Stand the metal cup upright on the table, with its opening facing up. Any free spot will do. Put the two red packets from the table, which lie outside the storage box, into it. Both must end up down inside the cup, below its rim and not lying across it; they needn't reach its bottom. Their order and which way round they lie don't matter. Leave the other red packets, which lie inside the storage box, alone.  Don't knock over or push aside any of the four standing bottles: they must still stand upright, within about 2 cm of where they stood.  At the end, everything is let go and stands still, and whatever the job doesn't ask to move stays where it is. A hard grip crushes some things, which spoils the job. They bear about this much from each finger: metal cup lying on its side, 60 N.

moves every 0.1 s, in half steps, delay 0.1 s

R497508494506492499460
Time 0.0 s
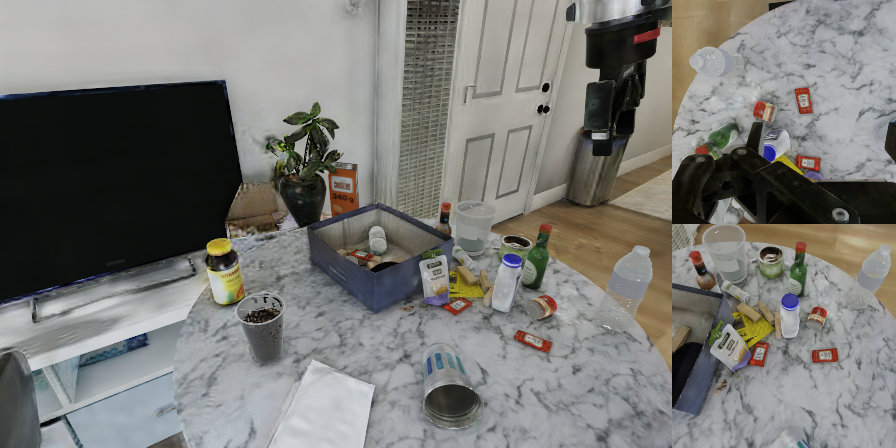C527 R601543385524597498427517434088e665461299

R493514487510484497460
R488526477518470494460
R487532469524460494467
R484536463525452494476
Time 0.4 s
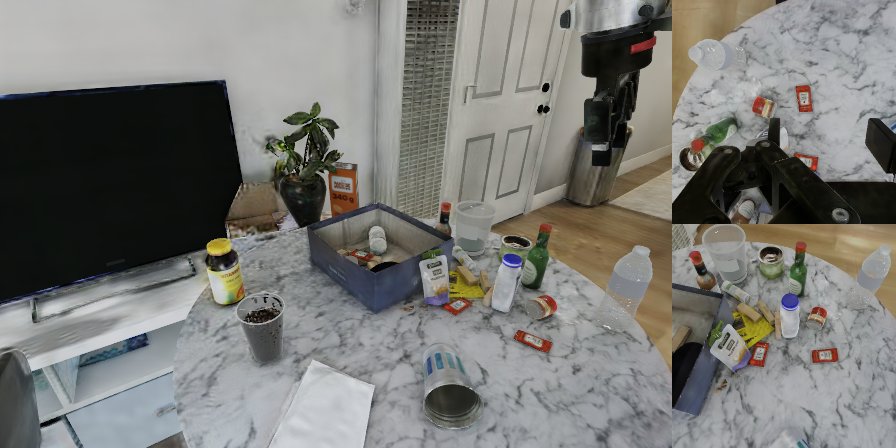C527 R598546383526597503432521430061e666461298

R486538461525448494486
R484540461523448492500
R480542462523448490500
R474544464519446488500
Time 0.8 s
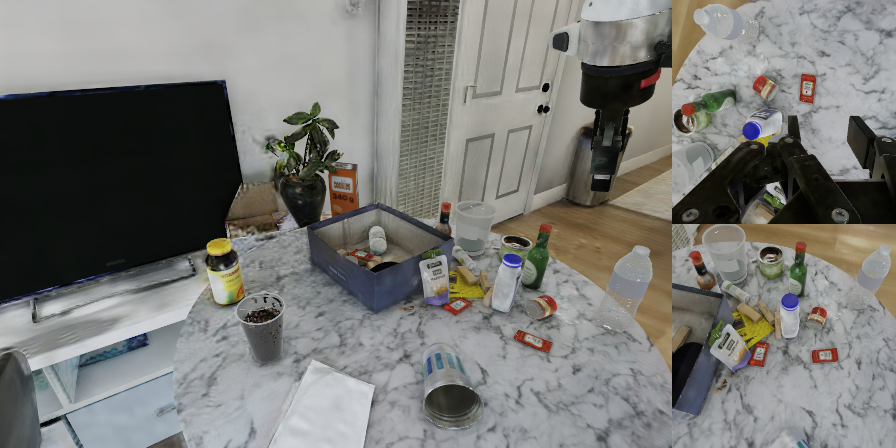C527 R594552377528594520452532419041e670462294

R470548465517446488500
R465550467515446487500
R461552468513446485500
R455554468508446483500
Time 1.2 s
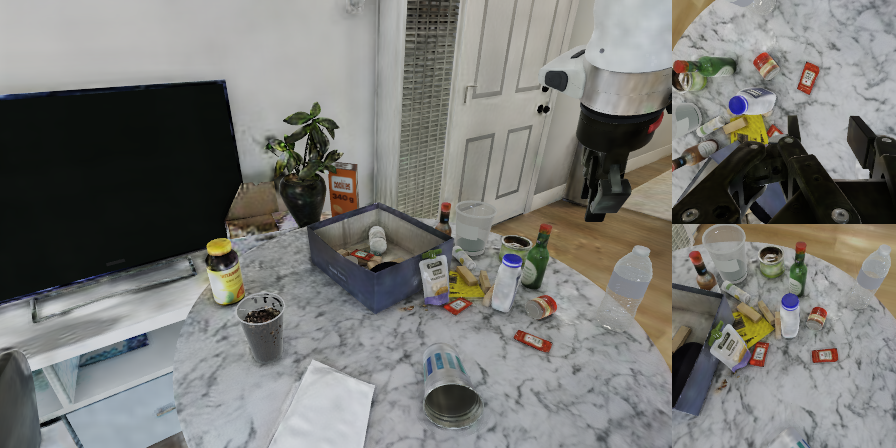C527 R589560371526590535476541412041e671463292

R449558469506446481500
R443562471504448480500
R439566472502448478500
R435568472498450476500
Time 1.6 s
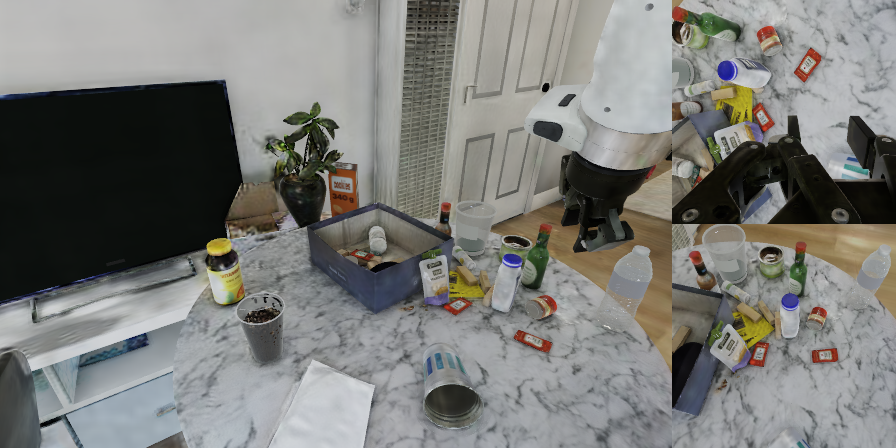C527 R582569366524586545503546411041e667462295

R433570470496450474500
R446550481496464480500
R440548482496464480500
R432548480496462478500
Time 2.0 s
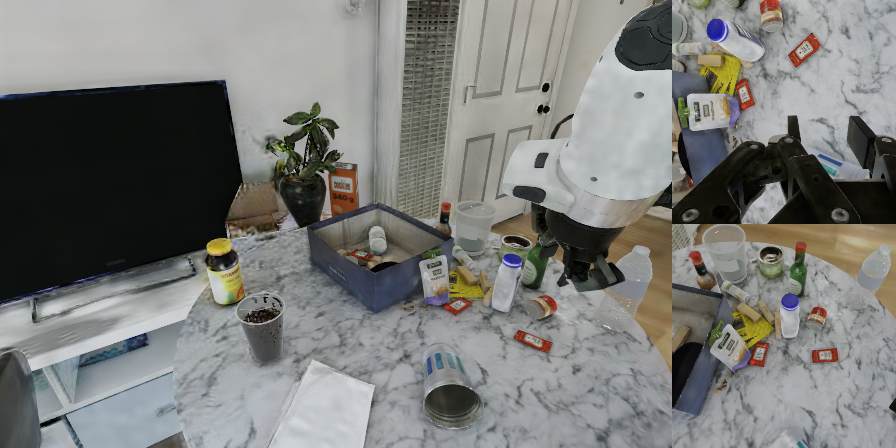C527 R575579361523584550528543414041e658460301

R442538485496470482500
R438546480496468480500
R432552478496462478500
R442540483496470482500
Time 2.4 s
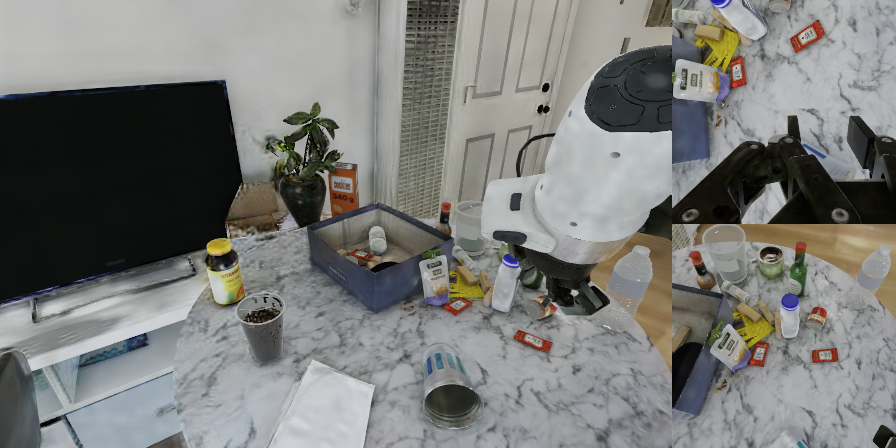C527 R569585358523582553545539420041e648459307

R436548480496468480500
R432552478496464476500
R442540483498470480500
R440546482498468478500
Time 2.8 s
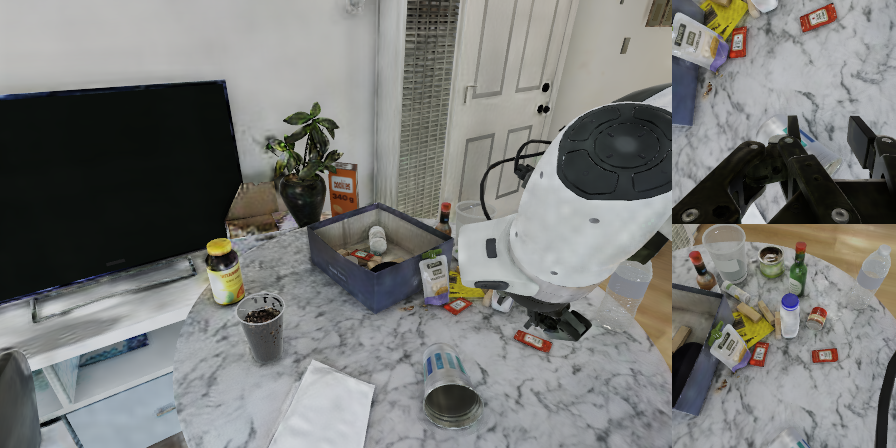C527 R561593355521581555561533428041e638461313

R434550480499466474500
R447538487500472478500
R440544482502470476500
R434550482503466474500
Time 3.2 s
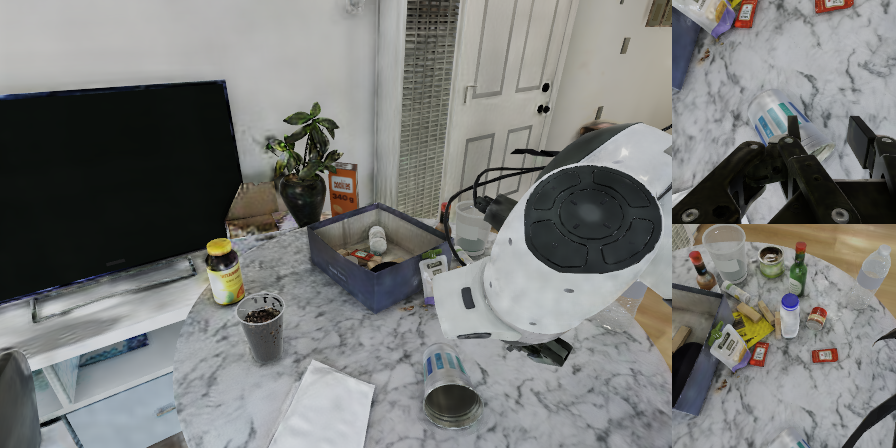C527 R554600351520579557575525438041e627464319

R445538487504472480500
R440544484504472476500
R434548484507468471500
R424554481511462467500
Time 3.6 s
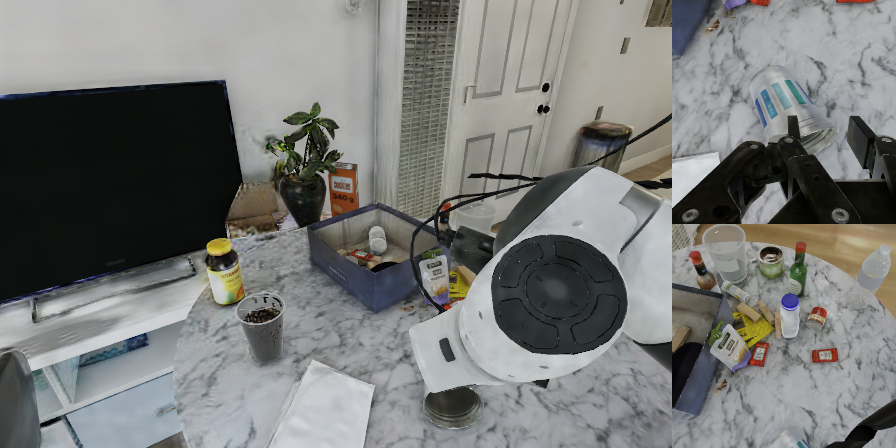C527 R548606349520576562585517451041e616470323

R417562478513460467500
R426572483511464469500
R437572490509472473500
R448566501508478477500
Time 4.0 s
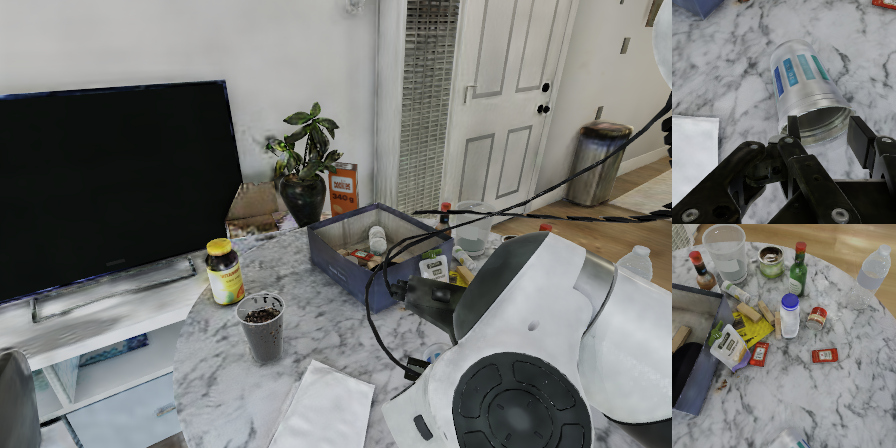C527 R539615345518570569595506469041e604479326

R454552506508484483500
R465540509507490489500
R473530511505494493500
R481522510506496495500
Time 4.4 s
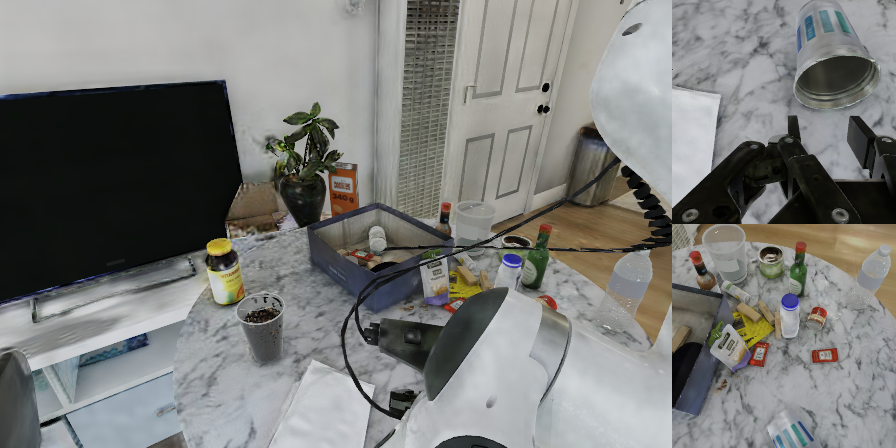C527 R535624344518568571597499476041e595488327

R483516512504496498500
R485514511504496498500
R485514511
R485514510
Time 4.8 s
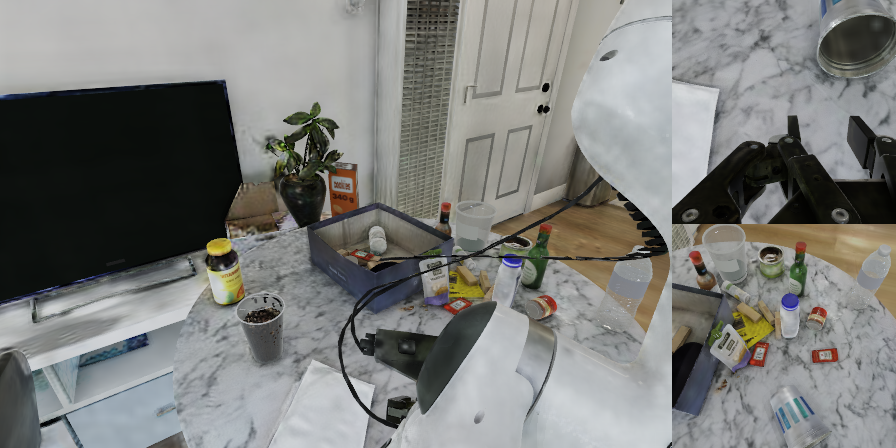C527 R535628345518567572597498477041e593490328

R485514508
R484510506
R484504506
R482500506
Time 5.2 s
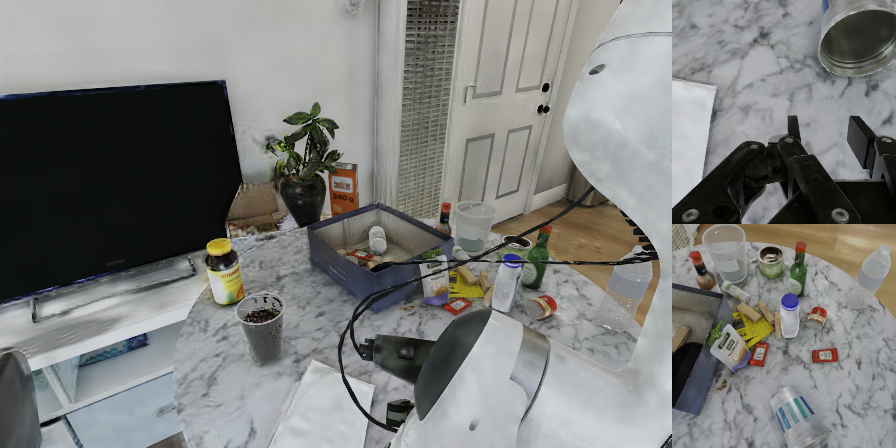C527 R535630345519567572597497478041e592492328

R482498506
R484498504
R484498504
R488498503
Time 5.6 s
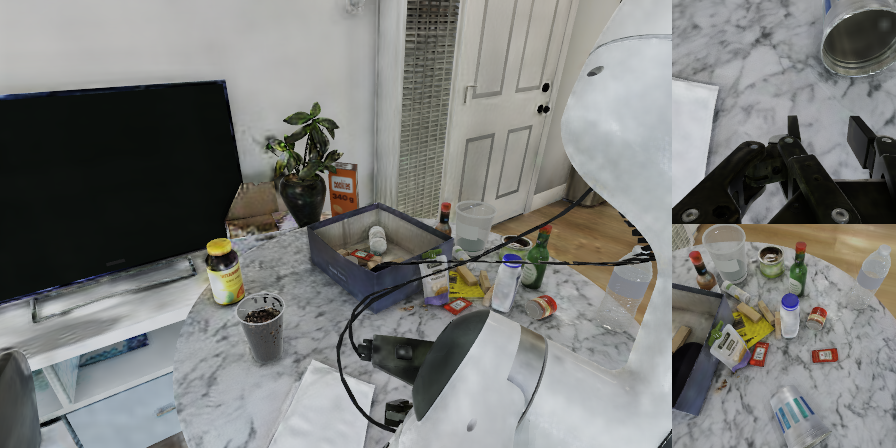C527 R534630346518567572597497478041e591492328

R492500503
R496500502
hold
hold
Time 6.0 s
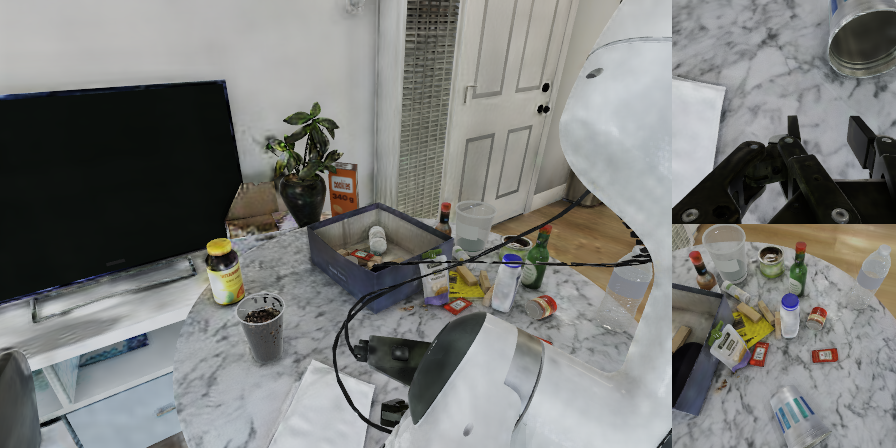C527 R533630346517566573598498478041e591493328

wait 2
R512504525500506500500
R525510550500512500500
R537516573500518500500
R544520584498524500500
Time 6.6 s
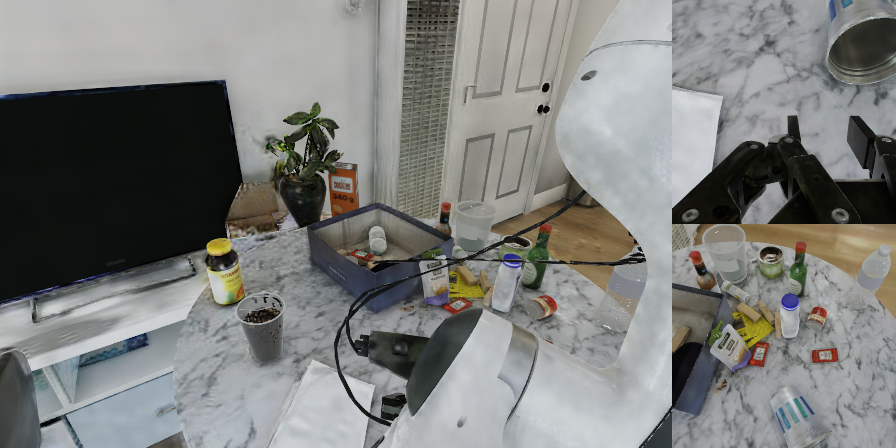C527 R534630350520565573597498476041e591493329

R543522574496522502500
R543528570496522502500
R540530562494520505500
R535528551496518504500
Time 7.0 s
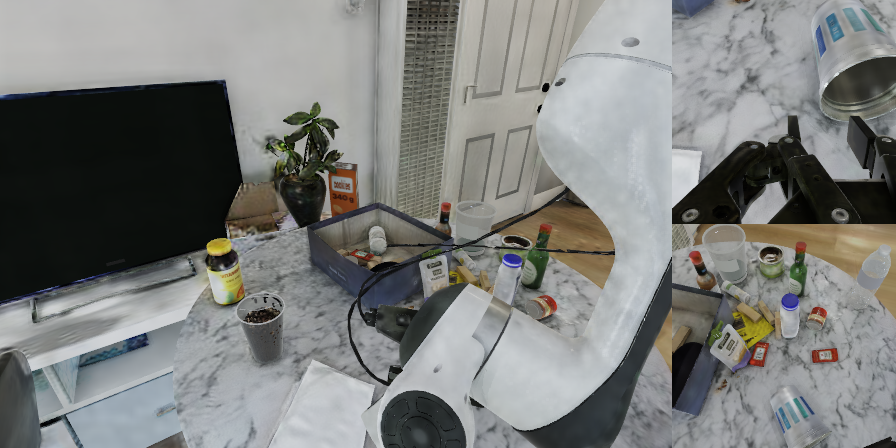C527 R540632364527564572594497467041e592494333

R528532539496514504500
R523534530497510506500
R516536523497506506500
R511530515497504506500
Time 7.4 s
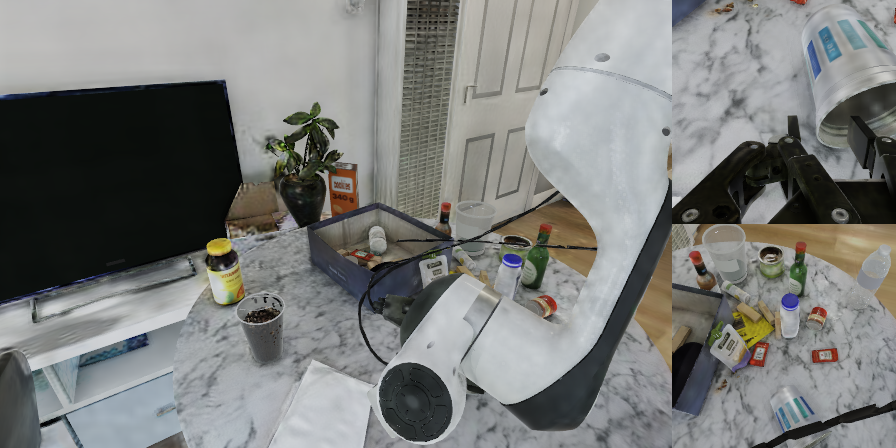C527 R545636371532564570592496462041e592495337

R509526511497504506500
R507524509497504506500
R505522510497504506500
R505522512497504506500
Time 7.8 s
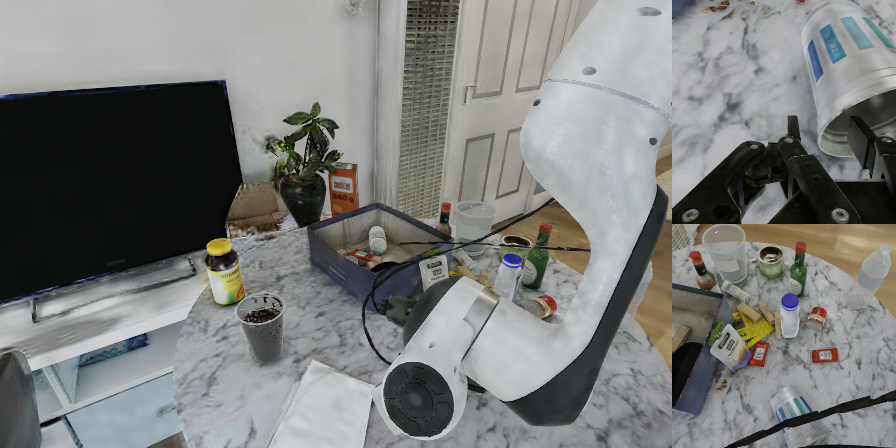C527 R546639374532564570592496462041e591497338

R505522512497504506500
R507522511497504506500
R507520507497504506500
R504516504497504506500
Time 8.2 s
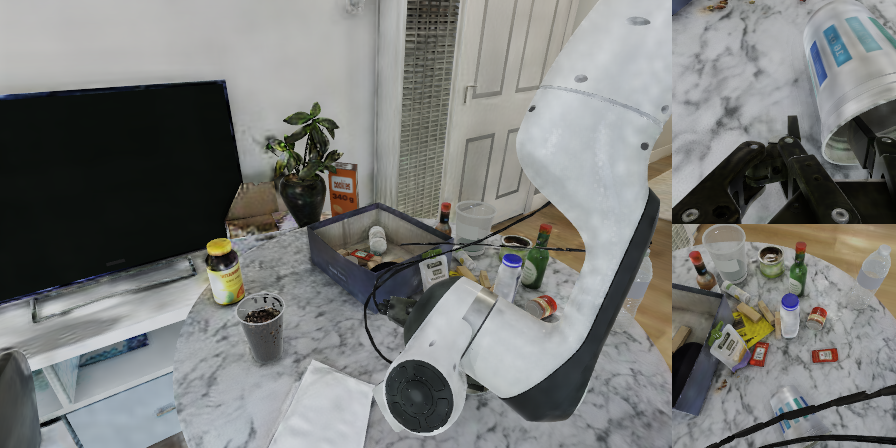C527 R547641376532564570592496461041e591498339

R502512500499504506500
R500510498499502506500
R500510496499502506500
R502508496496502504460
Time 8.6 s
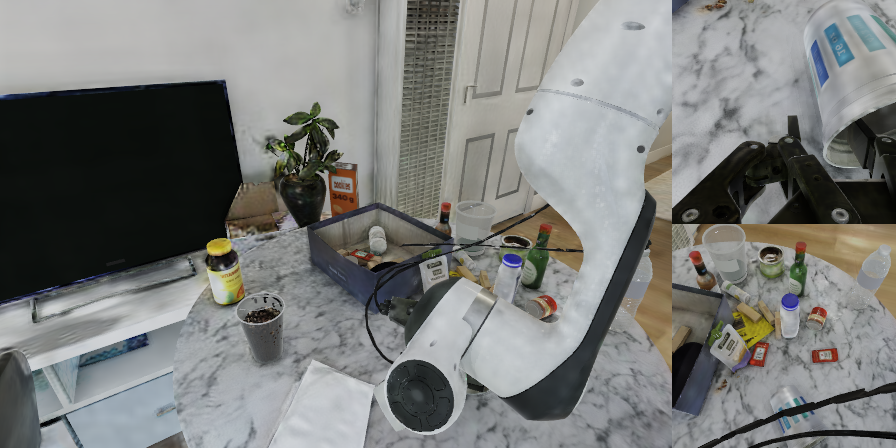C527 R547642376531565570592497461041e591499340

R502504498498502502460
R504502500498502502461
R502500498498500500471
R502500496500500500481
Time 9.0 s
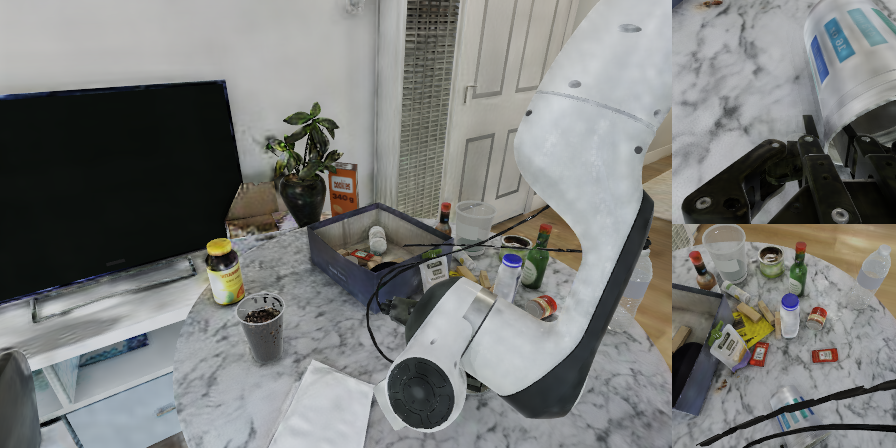C527 R547643377531566569592498460015e591499340

R502498496500500500489
R502500496500500500489
R504500496500500500490
R504502496
R504502496
R504474502498500502490
R505446506496502502490
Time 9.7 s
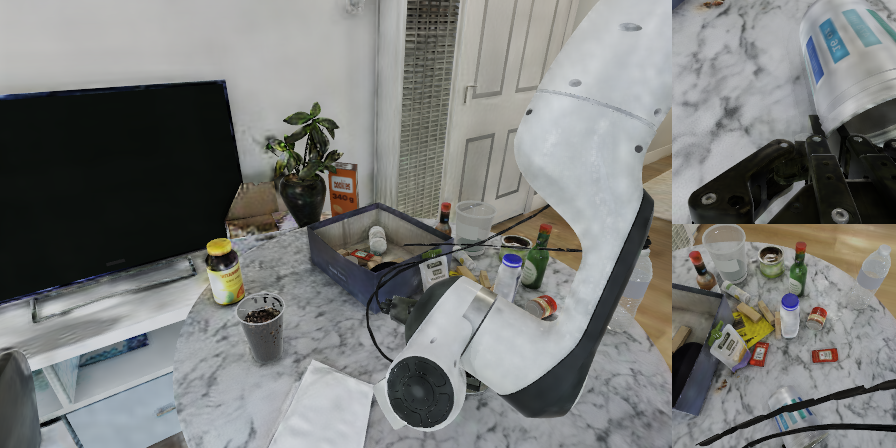C527 R547642377531566569592499460010e592498341

R518420520483504512490
R533400533470506519491
R546400538460508522492
R552402535456508522492
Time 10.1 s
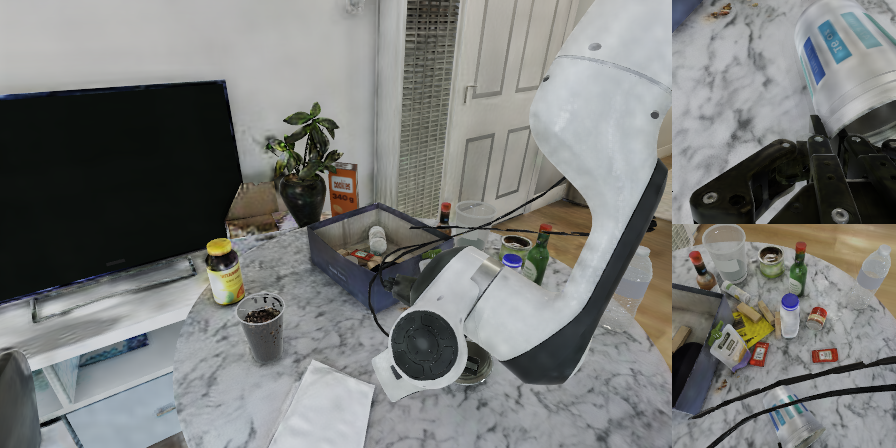C527 R546636380527574562590503457008e598491343

R548420521454508523492
R543438506454508523492
R534454495454508523492
R527466489454508521492
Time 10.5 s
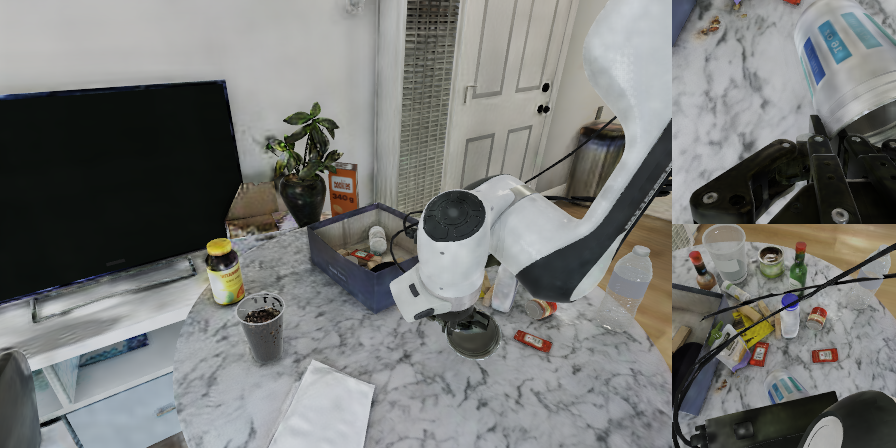C527 R550627385519590540587505450008e614479347

R521472488454506521492
R515476489454506523492
R513480491456506522492
R513482491456506522492
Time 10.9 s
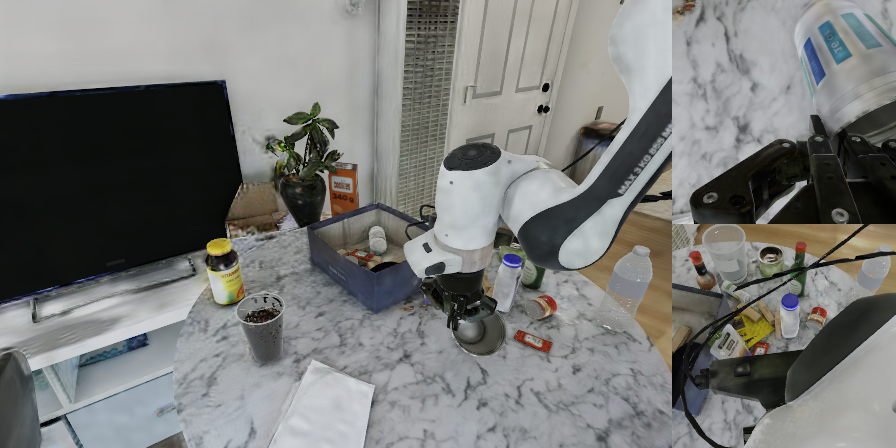C527 R552625385509598516582502443008e623476350

R511484491456506522492
R509486491454506525492
R507490491454506525492
R505494491452506527492
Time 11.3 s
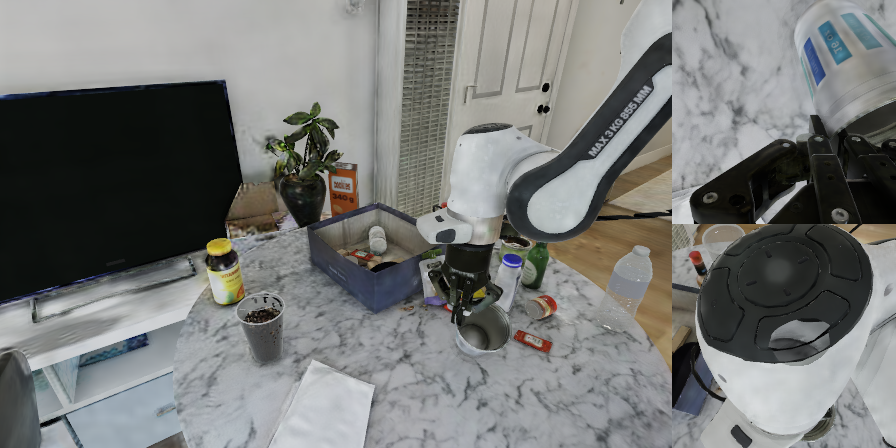C527 R554622385497600493578498438008e631476355

R505496489450506525492
R505496489448506525492
R503492494448508523492
R502488498446510523492
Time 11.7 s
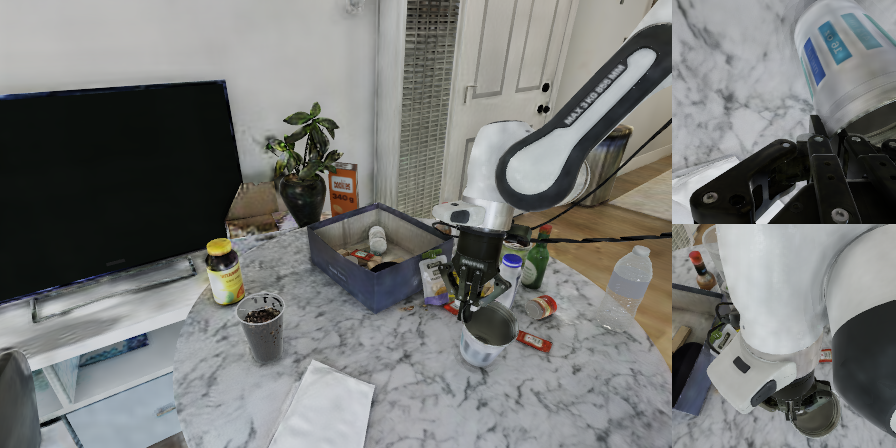C527 R557622385485595472574492433008e641479363

R500496500452508521492
R496504498460504518492
R491506495471500515492
R485508489481498512492
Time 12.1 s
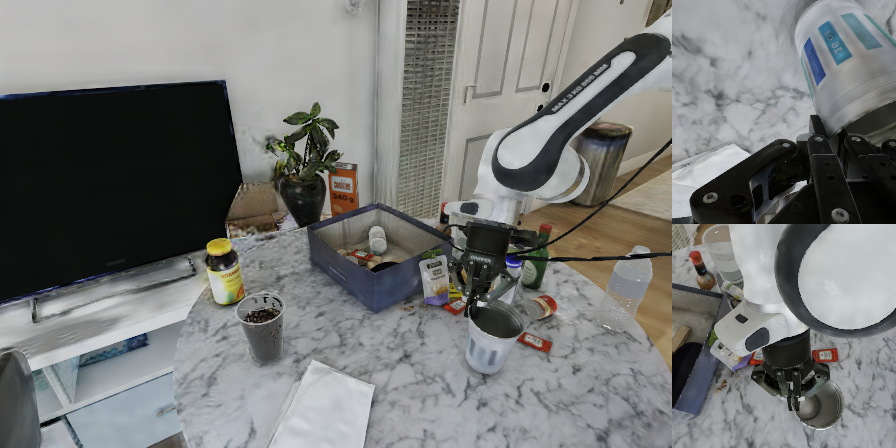C527 R560622387476586455570483430008e650485371

R483508488487496509492
R485508487491494507492
R487508491494494505492
R491510491494492505492
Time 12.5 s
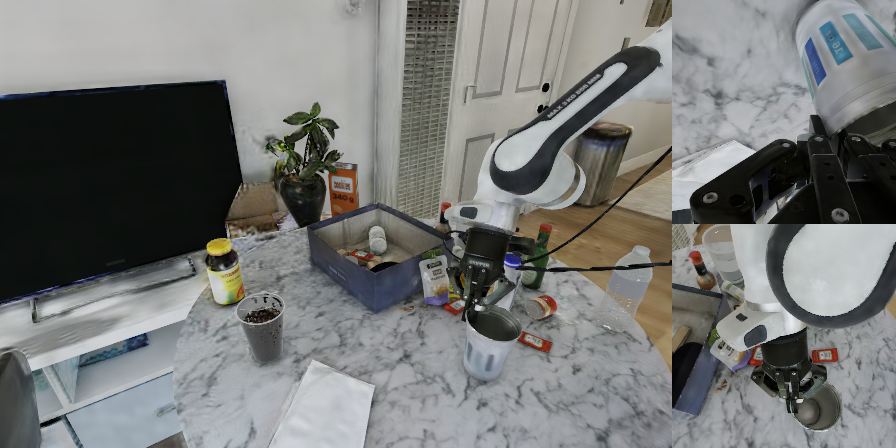C527 R559624387473583451569481430008e652489375

R493510491496492504492
R493510491496492504492
R495510490496492504492
R495510490496492502492
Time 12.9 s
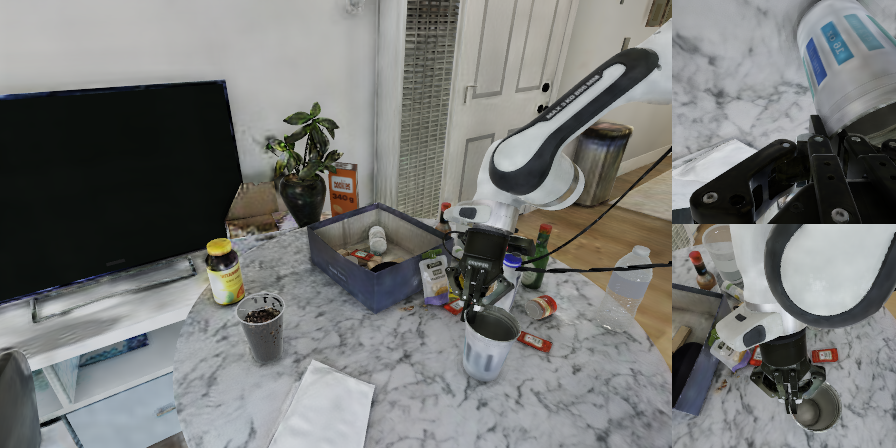C527 R559625387472582451569481430008e652490376

R495508490496492502492
R495508490496492502492
R497508490496494502492
R497508490496494502492
R499506492496494502492
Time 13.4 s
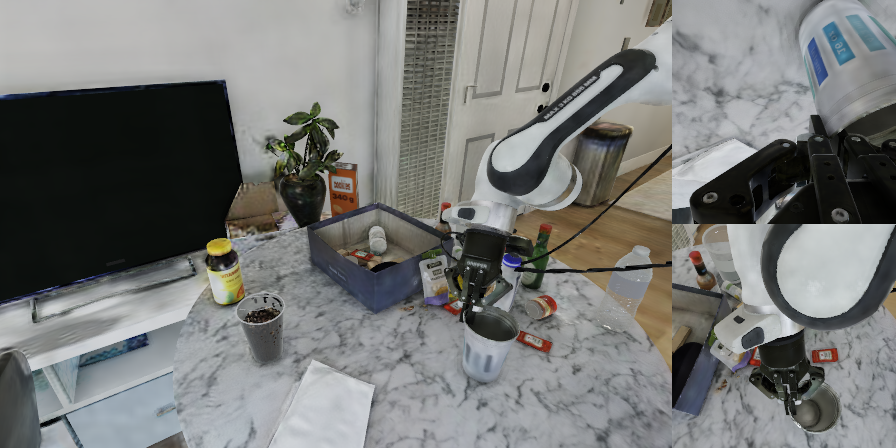C527 R558625387473582450570481431008e651490376

R499506492498494502492
R499506492
R499506492
R501506494
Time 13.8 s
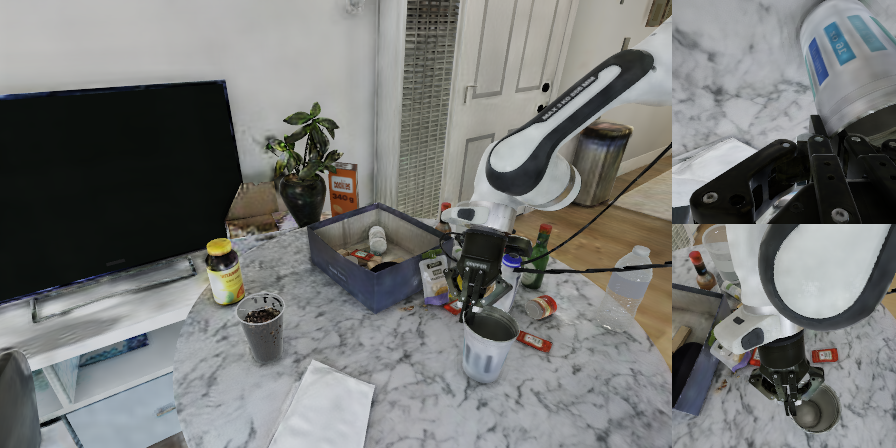C527 R558625386473582449571481432008e651490376

R501506494
R501506494
R502502500500500500492
R502498504500504498492
R502498504500504498527
R502498502502502498527
R500498502502502498526
R498496502502500500517
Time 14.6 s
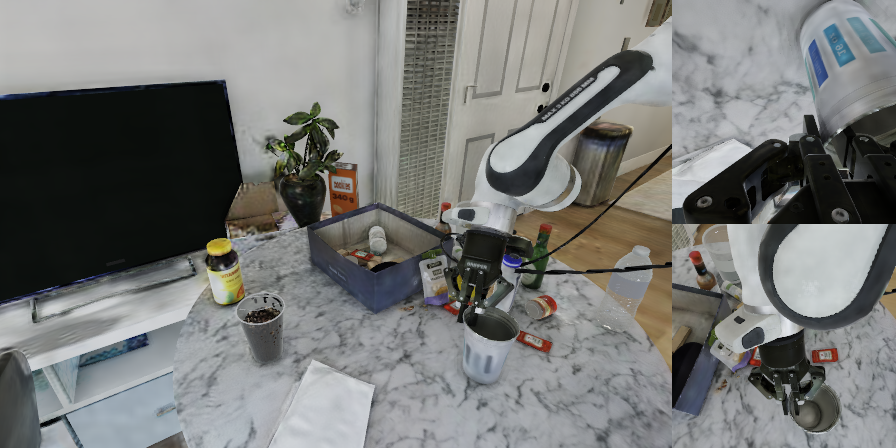C527 R559625386473582449570481431022e651490376

R498494502502500500508
R498494502
R498494502
R498494502
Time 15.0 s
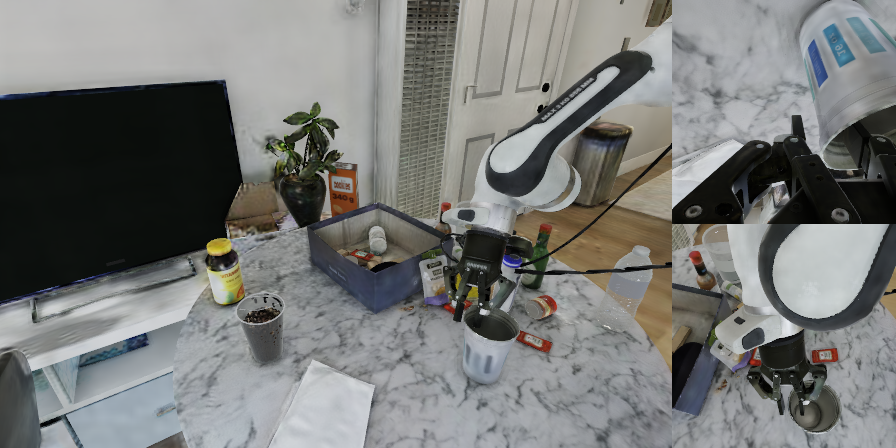C527 R558625386473582449570480431035e650490376

R500494504
R502496504
R504496504
R504498502
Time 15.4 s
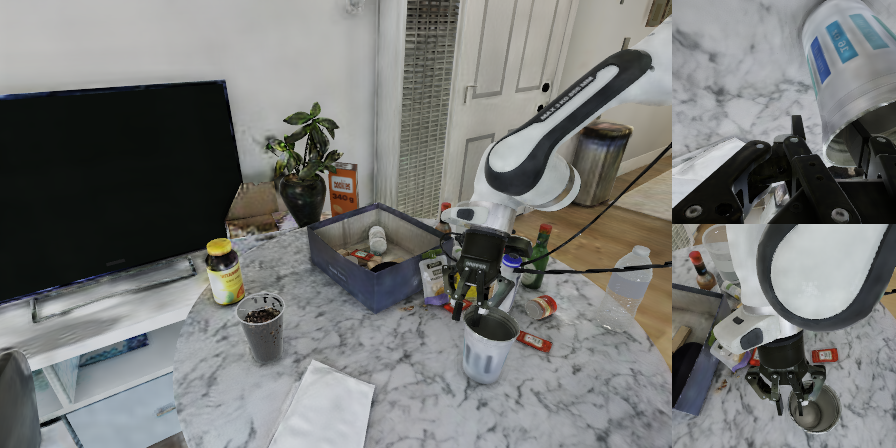C527 R558625387472582450570481431035e650490376

R504500500
R504500498
R504502496
R504502496
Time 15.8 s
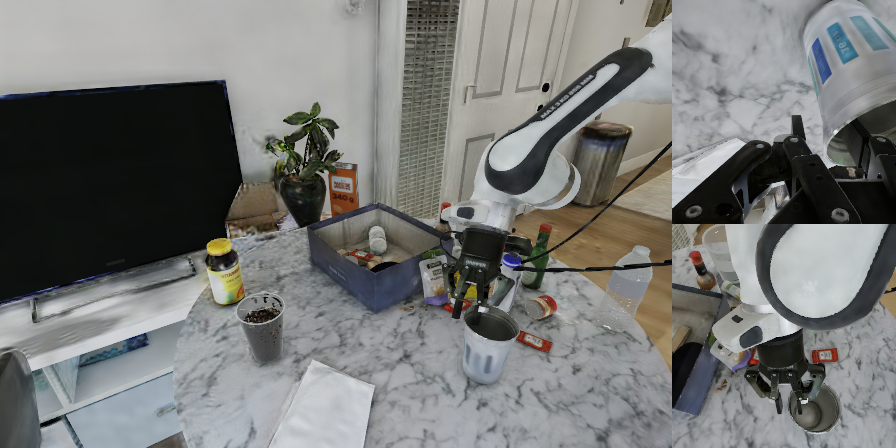C527 R558625387473582450570481431035e650489375

R504502496
R502500496
R502500496
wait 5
R500470502
R502442504
R511414509501508494522
R524398516505514487522
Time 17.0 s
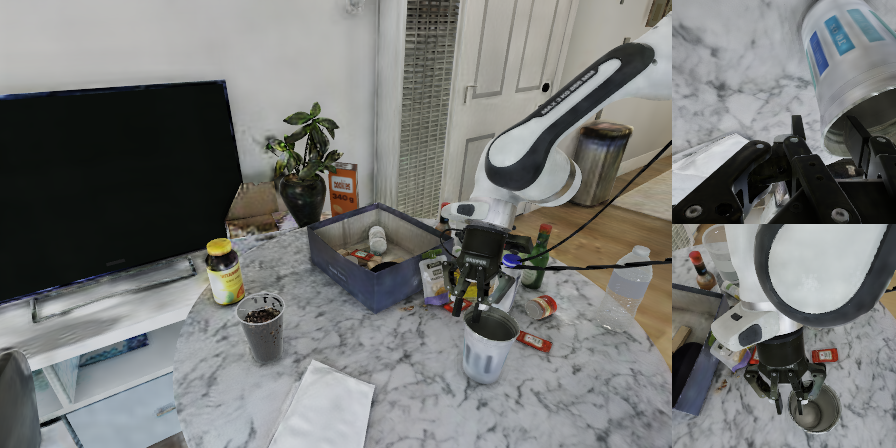C527 R557621387472582450569481431036e650487373

R538422520510526479520
R548454519511536471510
R554482517513544467500
R554500517513548467500
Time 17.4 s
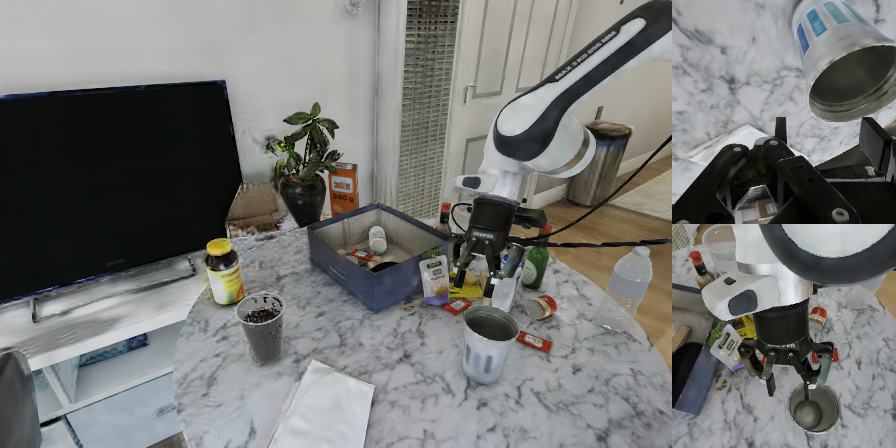C527 R561611391473586456560479422057e650478364

R558512522515550470500
R561518524517552472500
R563522526517552472500
R563524524518552474500
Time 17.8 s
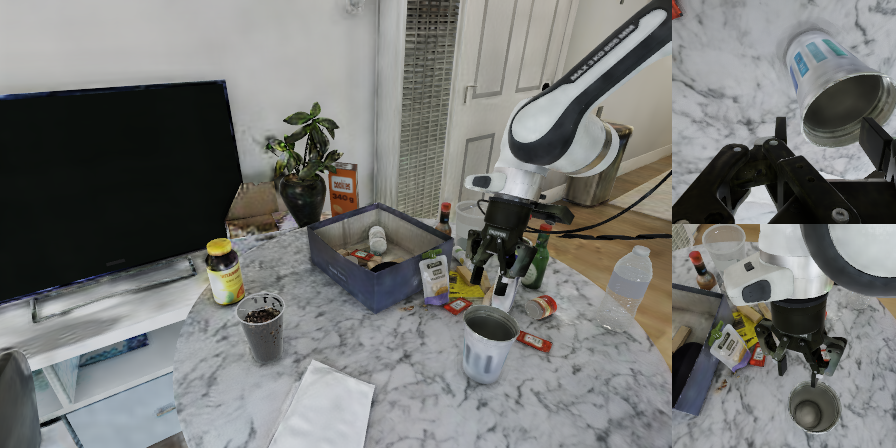C527 R569612394477592468537478410057e648472355

R563526524518552476500
R562528522518554476500
R564530520518554478500
R564530518518552478500
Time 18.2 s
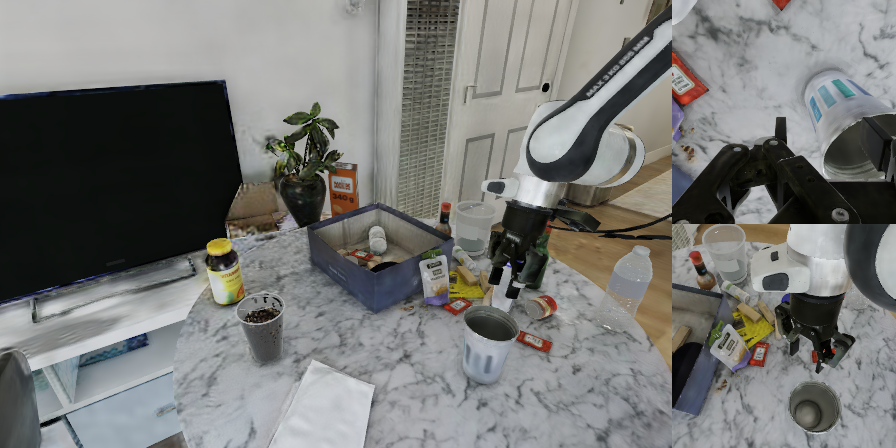C527 R579616398481596481510483402057e646469350

R561528512516552480500
R559526508514554483500
R555524503513554485500
R550520499511556487500
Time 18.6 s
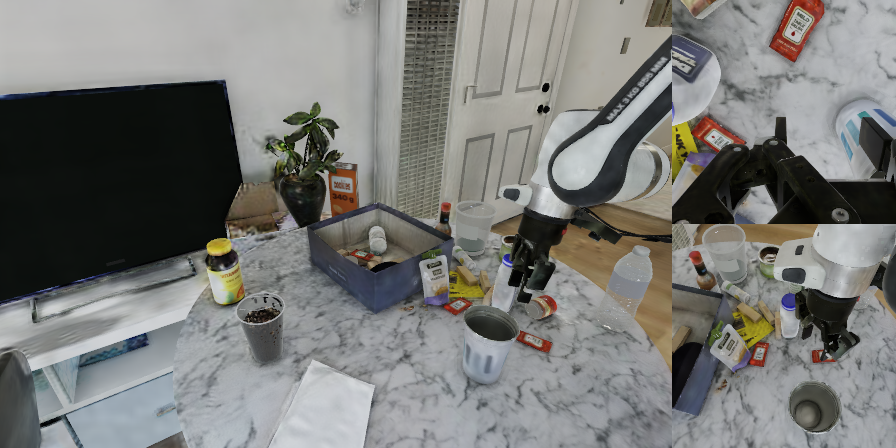C527 R589620401486599494483491402057e644468347

R546518494509556489500
R543516488507556491500
R539530484505552493500
R535548485506550495500
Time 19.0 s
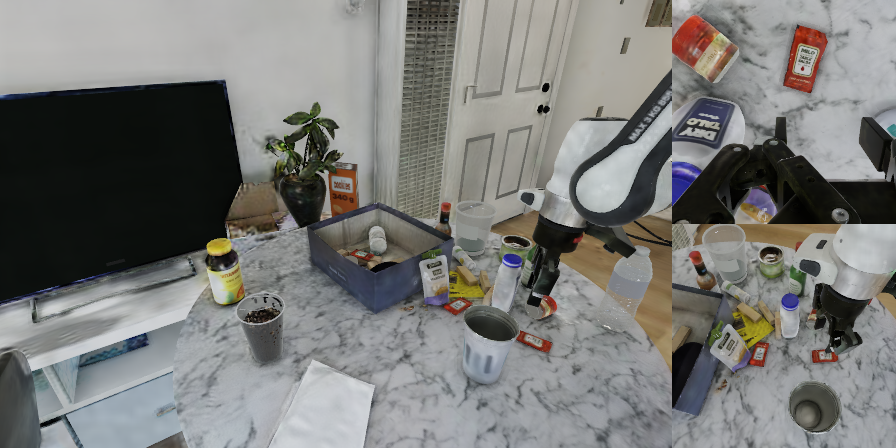C527 R597623402491600501457497410057e642467346

R523564484504536498500
R507572485500522500500
R497576486498512500500
R491566489496508500500
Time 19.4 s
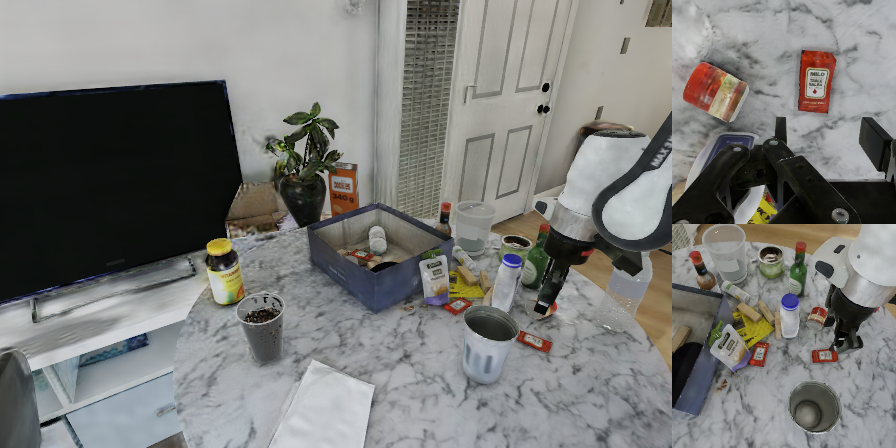C527 R601628401493600507442502418057e640469348

R489562491496504500500
R487556495
R488552497
R488550497
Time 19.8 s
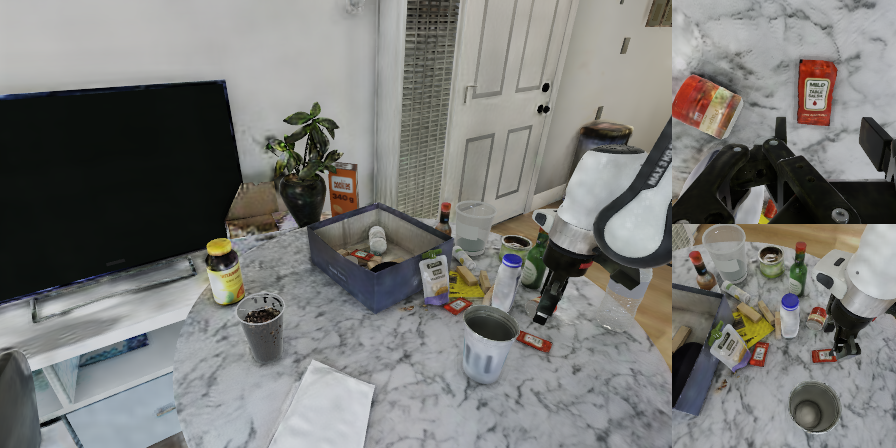C527 R602633400493600507441501419057e637472352

R488548497
R488548497
R488548497
R487544495
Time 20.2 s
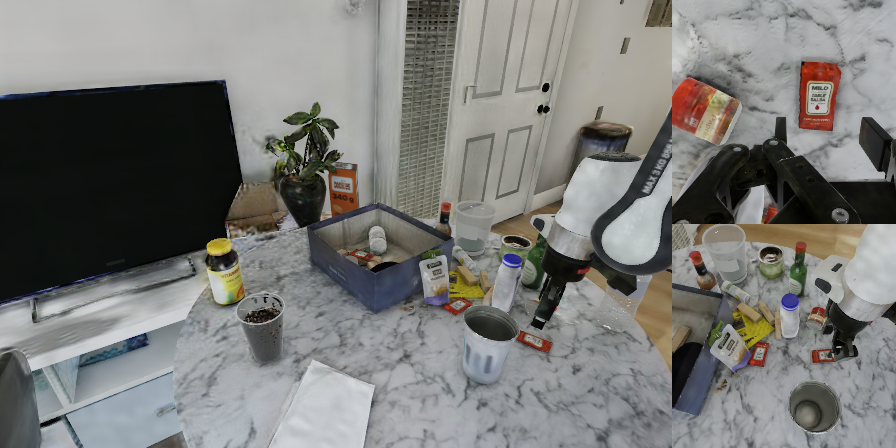C527 R602636400493600507441502419057e635474355

R489538495
R489534495
R489530495
R489528495
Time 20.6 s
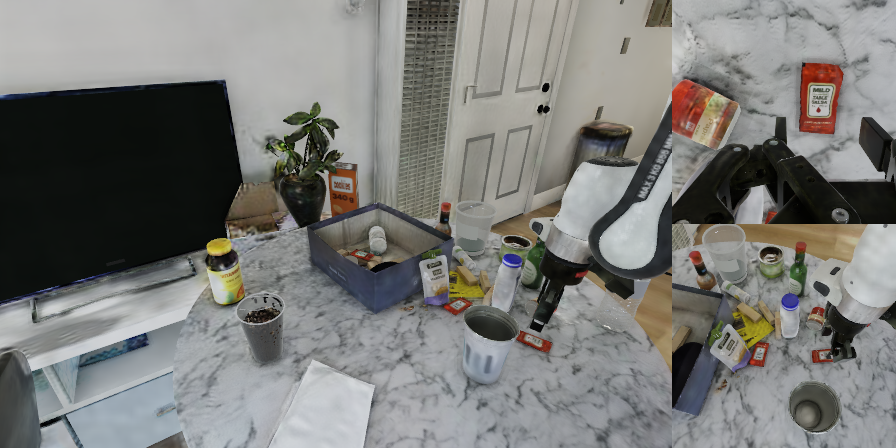C527 R601637400493600507441501419057e634475356

R489528493
R491526495
R494520497
R498512498
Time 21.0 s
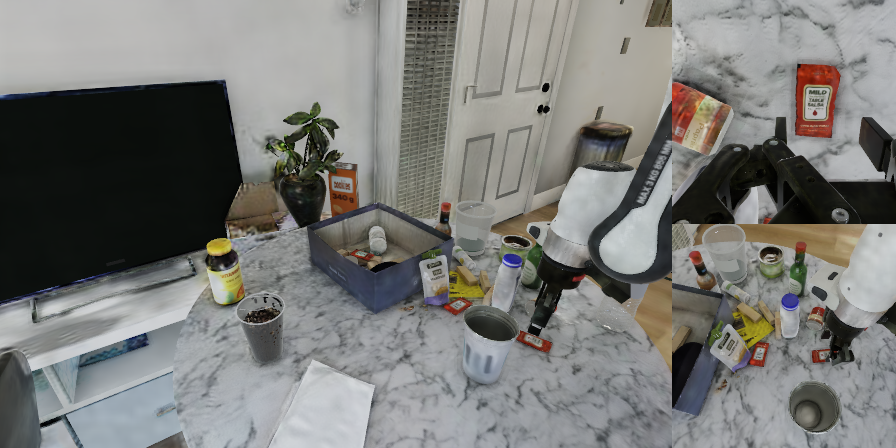C527 R600640400493600505441500419057e634477358

R498502500
hold
R500494500
R502494500
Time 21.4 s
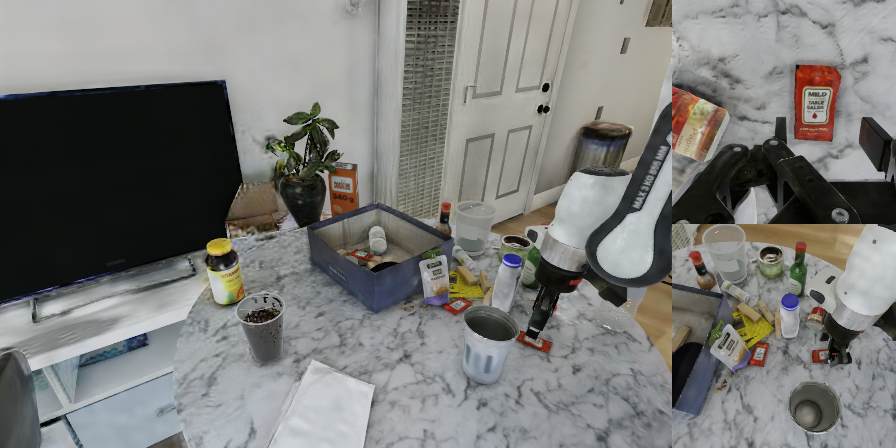C527 R600642400493600505441500420057e633478360

R502494498
R502494498
R502494498
R502494498
R502494498
R502494498
R502494498
R504496496
R504498496
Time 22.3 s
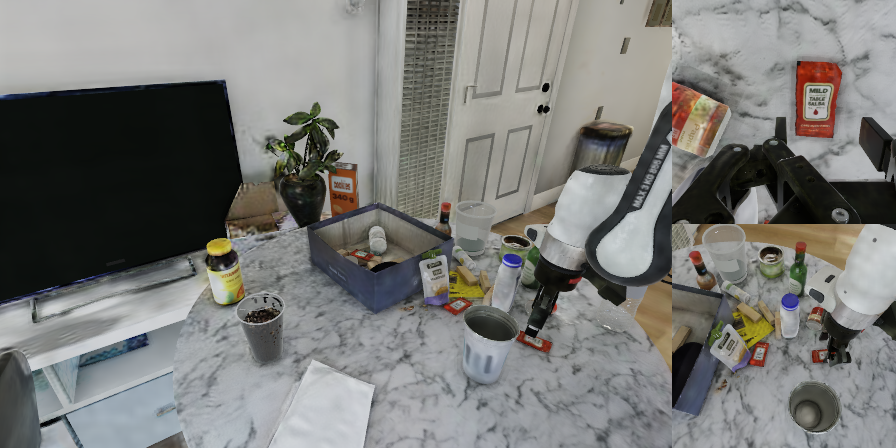C527 R600641400493600506441500420057e633478360

R504500496
R504500496
hold
hold
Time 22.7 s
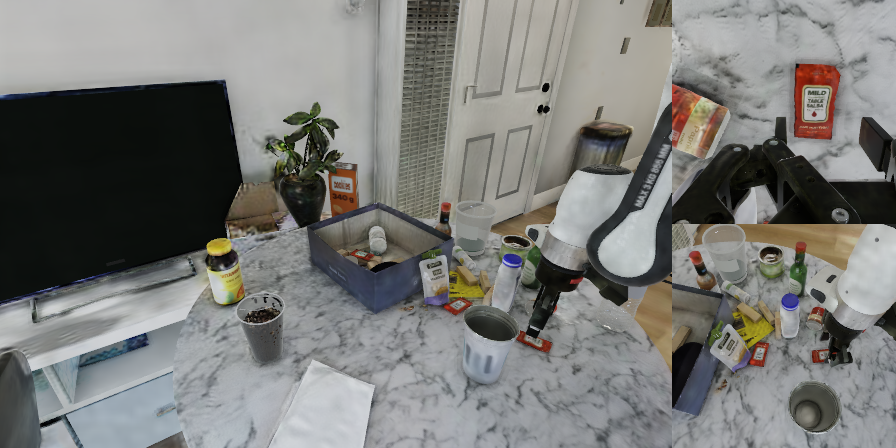C527 R600641400493600505441500420057e633478359

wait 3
R500518500
R500532500
R498538500
R494546501
